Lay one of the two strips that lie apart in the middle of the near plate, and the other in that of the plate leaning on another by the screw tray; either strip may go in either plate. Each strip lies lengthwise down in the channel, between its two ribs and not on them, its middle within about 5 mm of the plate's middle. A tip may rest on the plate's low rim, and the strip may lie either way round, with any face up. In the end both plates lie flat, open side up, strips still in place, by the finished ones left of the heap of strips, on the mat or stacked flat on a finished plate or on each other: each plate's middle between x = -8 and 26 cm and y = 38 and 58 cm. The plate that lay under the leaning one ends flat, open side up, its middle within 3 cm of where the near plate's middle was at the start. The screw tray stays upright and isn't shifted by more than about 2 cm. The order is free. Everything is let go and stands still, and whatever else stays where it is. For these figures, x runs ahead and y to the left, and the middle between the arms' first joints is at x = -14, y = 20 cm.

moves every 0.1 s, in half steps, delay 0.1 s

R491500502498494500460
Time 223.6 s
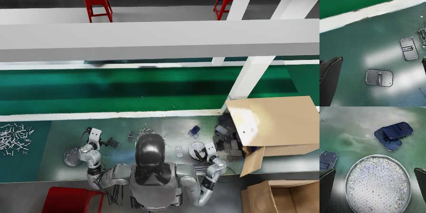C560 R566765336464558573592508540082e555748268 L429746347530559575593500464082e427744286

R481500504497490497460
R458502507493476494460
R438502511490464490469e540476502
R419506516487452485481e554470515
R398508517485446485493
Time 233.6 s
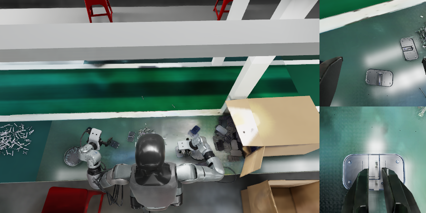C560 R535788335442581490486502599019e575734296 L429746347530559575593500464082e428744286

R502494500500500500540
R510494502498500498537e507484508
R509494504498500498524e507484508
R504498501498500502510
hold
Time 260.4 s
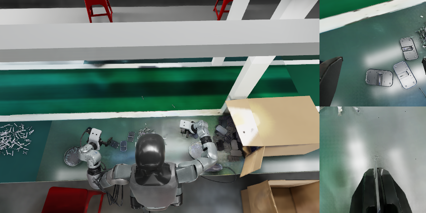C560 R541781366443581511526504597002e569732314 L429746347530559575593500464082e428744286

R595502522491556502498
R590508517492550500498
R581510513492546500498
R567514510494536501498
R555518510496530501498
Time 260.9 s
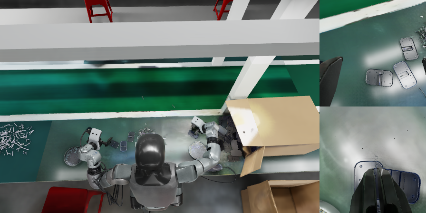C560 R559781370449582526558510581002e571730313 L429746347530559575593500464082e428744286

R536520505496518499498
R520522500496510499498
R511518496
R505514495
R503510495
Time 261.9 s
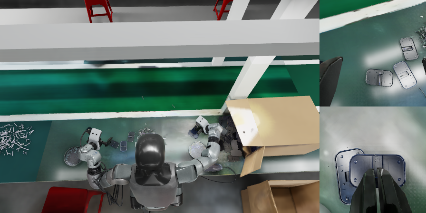C560 R565784372452582531567511574002e569731315 L429746347530559575593500464082e428744286

hold
hold
hold
R500504500502500498498
R500510500
R498512500
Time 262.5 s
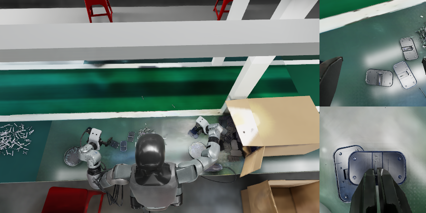C560 R565785371453583531567511573002e569731316 L429746347530559575593500464082e428744286

R500512500
R502506500
hold
R500500500500502498514
R500500500500502498510
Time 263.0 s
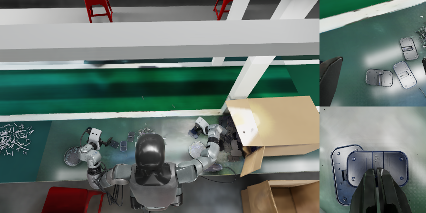C560 R565787372453582532567510573005e569732316 L429746347530559575593500464082e428744286

R500500500500500500507
hold
hold
hold
R498498500500500500540
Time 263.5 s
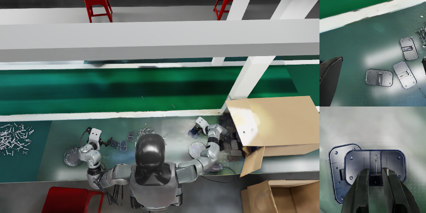C560 R565787371453583532567510573012e569732316 L429746347530559575593500464082e428744286

R498496500500500500540
R502496502500502500540
R505492507500502500536
R505494505500502500524
R503496503500502500510
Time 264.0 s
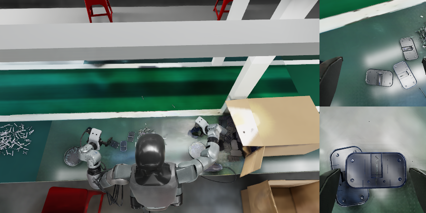C560 R565786372453582532567510573076e569732316 L429746347530559575593500464082e428744286

hold
hold
hold
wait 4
R502508498498498500500
R500518498
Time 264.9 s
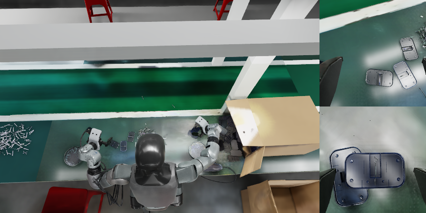C560 R565786372453582532568510573081e568731316 L429746347530559575593500464082e428744286

R500520498
R497518497
R496508499500498500487
R494506499500498500487
R496502501500498500492
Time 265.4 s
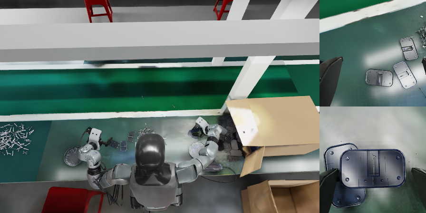C560 R565789372453583531568511573069e567732318 L429746347530559575593500464082e428744286

R496502501
R496502499
R494502499
R496502499500498500488
R498502500500498500488
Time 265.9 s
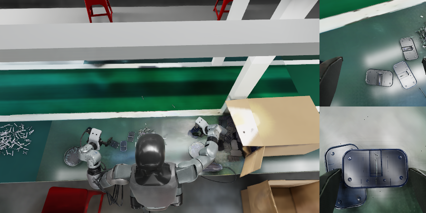C560 R565789372453583531567510573069e567732318 L429746347530559575593500464082e428744286

R500502500500500500489
R500502500500500500489
R500502500498500500489
R496488499502500500490
R494474499504498499490
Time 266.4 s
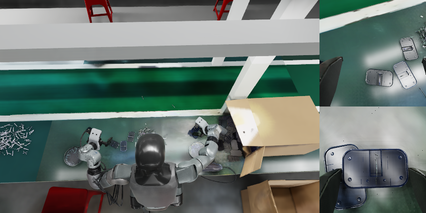C560 R565789372453583531567510574069e567732317 L429746347530559575593500464082e428744286

R462450496511492498490
R433432500515486499490
R391436495515478499490
R362446495514472503490
R354466485508468502490
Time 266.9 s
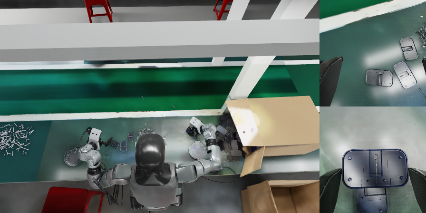C560 R553781370453583530559504581068e572731311 L429746347530559575593500464082e428744286

R355480482504468501490
R351490479502466502490
R356496476502468500490
R362500475500468498490
R361500471500468498490
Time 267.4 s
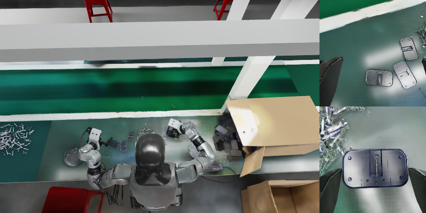C560 R516777364444581517533503594068e563736317 L429746347530559575593500464082e428744286

R362502467500470498490e421526545
R364504465501470496490e412524539
R367502464503472497490
R373504465503476497490
R370506458500476498490
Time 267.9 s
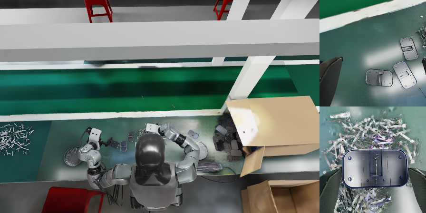C560 R487777357441581504511503599068e546739326 L429746347530559575593500464082e428744286

R370508458500478498490
R377508462501482496490
R385508465503486497490
R398512470502488498490
R413520476502492498490
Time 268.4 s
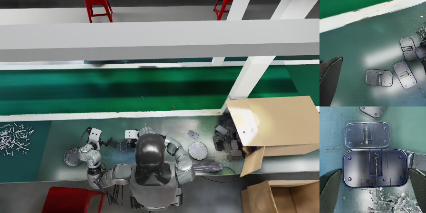C560 R458778346442581494495503600068e524738328 L429746347530559575593500464082e428744286

R441532488
R459540489502496500490
R480534498
R486522497
R492508498
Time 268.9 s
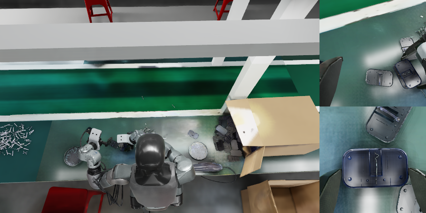C560 R449786344444582494493503600068e512735324 L429746347530559575593500464082e428744286

R491500496
R491496494
R491496494
R489494494
R489494494
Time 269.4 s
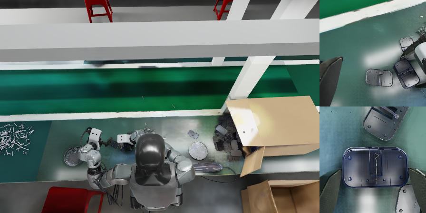C560 R449787344444582494493503600068e512735323 L429746347530559575593500464082e428744286

R493496494
R497496497
R497498497
hold
hold
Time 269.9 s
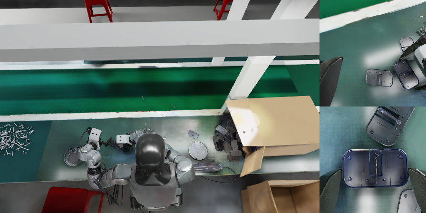C560 R447786344443582494492502600068e511735323 L429746347530559575593500464082e428744286

hold
R502504500
R502508500
R500510502
R502512502
R500508500
hold
R502504500500502500514
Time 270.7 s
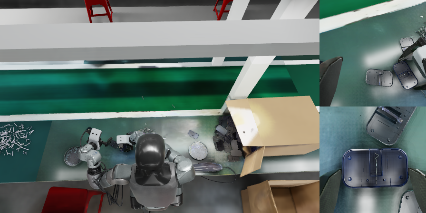C560 R447788344443582493491502600068e511735323 L429746347530559575593500464082e428744286

R502504500500502500514
R502502500500502500510
hold
hold
hold
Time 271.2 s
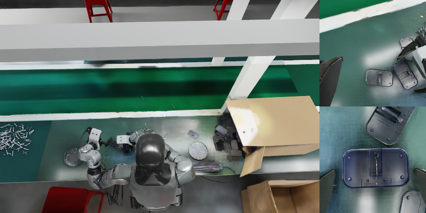C560 R447788344443582494492502600081e511736323 L429746347530559575593500464082e428744286

R502494500
R502486500
R502478500
R502472500
R525458509
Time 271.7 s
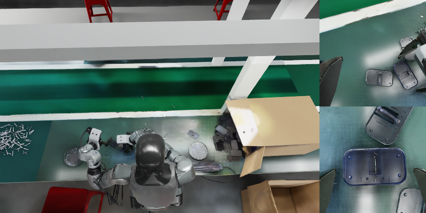C560 R448786344443582495493501600081e513736324 L429746347530559575593500464082e428744286

R548448516498504502500
R586458526498510502475
R607472525495510503475
R626480531497514505485
R630480532499516506500
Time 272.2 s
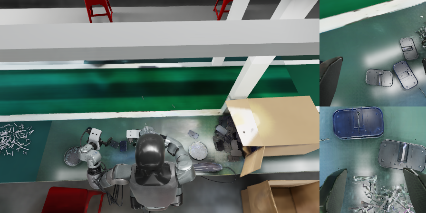C560 R466780350444583498500502600057e528738328 L429746347530559575593500464082e428744286

R631478530499518506500
R632478532501520506500
R634480532501522506500
R633480530502524509500
R637480531503526507500e581492444
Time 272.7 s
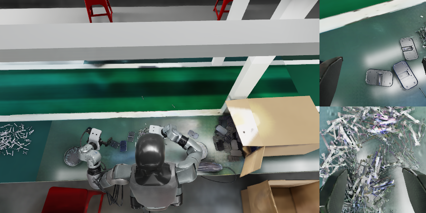C560 R499780357445583506516503599056e554739322 L429746347530559575593500464082e428744286

R639480531505526507500
R642480534507528506500
R648482535507530504500
R649486531505530503500
R649488529505530505500
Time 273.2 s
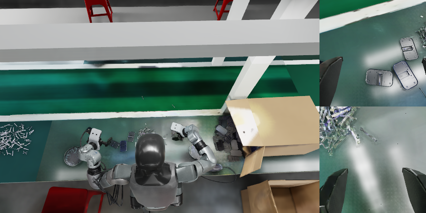C560 R530780360446583517535504593056e569737310 L429746347530559575593500464082e428744286

R635496527505528503500
R624502522505526503500
R598510519505520503500
R583518513505518503500
R555518510504512501500
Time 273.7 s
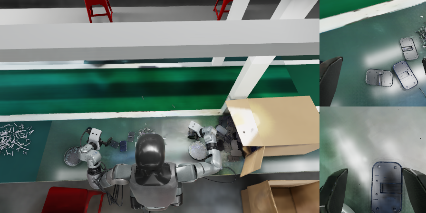C560 R555783364449582526551504586056e573734306 L429746347530559575593500464082e428744286

R533514507504508501500
R517504506
R511500504
R509494506
R511494504
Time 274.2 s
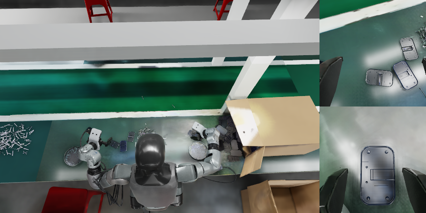C560 R559786364449581529553504584056e572735306 L429746347530559575593500464082e428744286

R509494504
R509494504
R509494504
R507494504
R505496503
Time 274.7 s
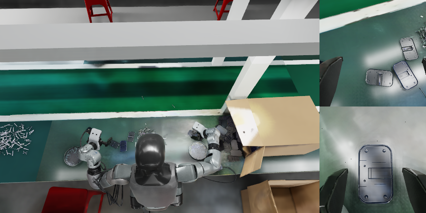C560 R560786365449581530554503584056e572735306 L429746347530559575593500464082e428744286

R504498501
hold
hold
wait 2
R498510500
R498520500
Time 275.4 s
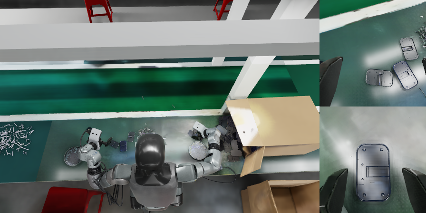C560 R561786365450581530555503584056e572735307 L429746347530559575593500464082e428744286

R498526500
R497530497
R495522497
R495514497
R495508497498498500483
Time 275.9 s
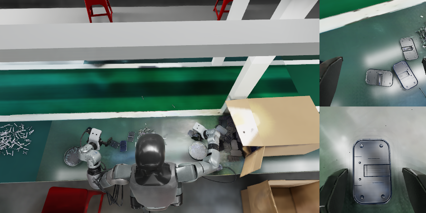C560 R561789365450581531555502583056e571736308 L429746347530559575593500464082e428744286

R492506498498498500483
R492506498498498500490
R492506498
R492506498
R493506496
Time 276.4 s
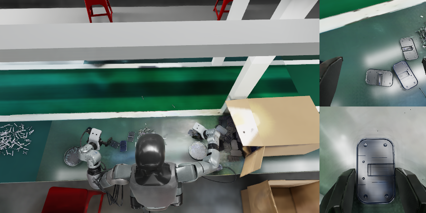C560 R561789365450581531555502584040e571736308 L429746347530559575593500464082e428744286

R495504497500498502487
R494504499500498502487
R495504497500498502489
R495504497498500500489
R495504497500500500489
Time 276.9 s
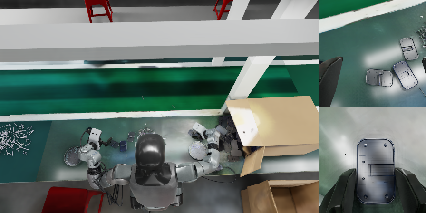C560 R561790365450581531554502584040e571736308 L429746347530559575593500464082e428744286

R493490496
R495476493
R477454473
R466432460
R434436435
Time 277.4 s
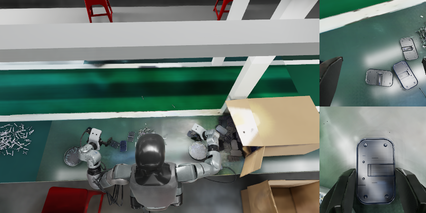C560 R559787361451582528554503584040e573735303 L429746347530559575593500464082e428744286

R411446420
R404468410
R411476418506500499490
R429498432
R443516441
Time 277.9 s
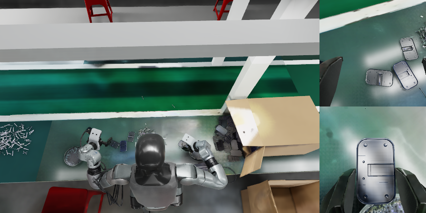C560 R541781342450582529555503584040e576733286 L429746347530559575593500464082e428744286

R470534467
R489548483
R501542496e488518491
R505532497
R505516497
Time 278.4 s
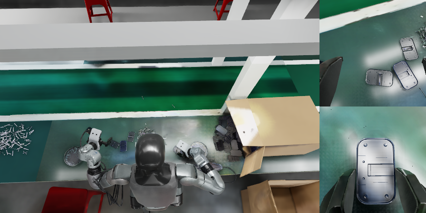C560 R535788337450581531555503583040e574736281 L429746347530559575593500464082e428744286

R505508495
R501504496500498500514
R501502496500500500512
R503502495498500500508
R503502495
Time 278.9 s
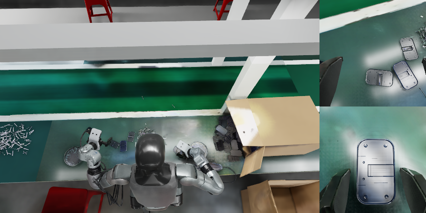C560 R535789337450581531555502584051e573737281 L429746347530559575593500464082e428744286

R503500497
hold
R502488498
R502474500
R500454500
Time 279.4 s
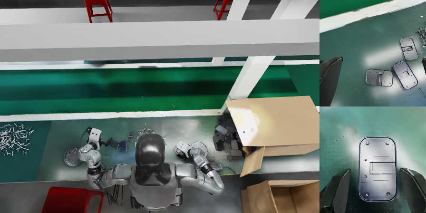C560 R536788336451582530555502584051e573737281 L429746347530559575593500464082e428744286

R498444500
R498452500
R498466500
R498482500
R498492500
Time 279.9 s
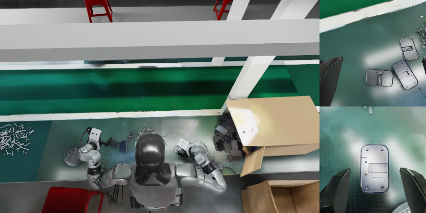C560 R536780336451582530555502584051e575734281 L429746347530559575593500464082e428744286

hold
hold
hold
hold
hold
hold
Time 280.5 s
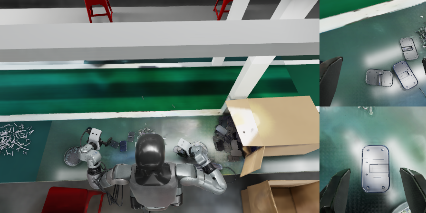C560 R536779336451582530555502584051e575734281 L429746347530559575593500464082e428744286

hold
hold
hold
hold
hold
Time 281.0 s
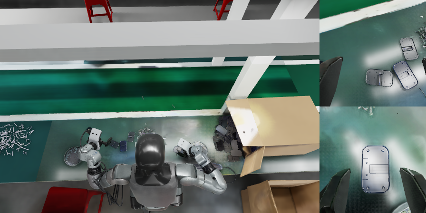C560 R536779336450581530555502584051e575734281 L429746347530559575593500464082e428744286

hold
hold
hold
hold
hold
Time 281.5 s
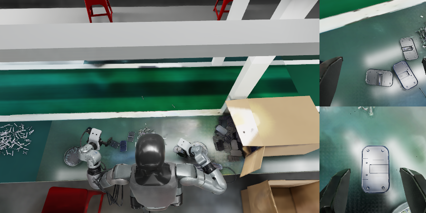C560 R536779336450581530555502584051e575734281 L429746347530559575593500464082e428744286

done
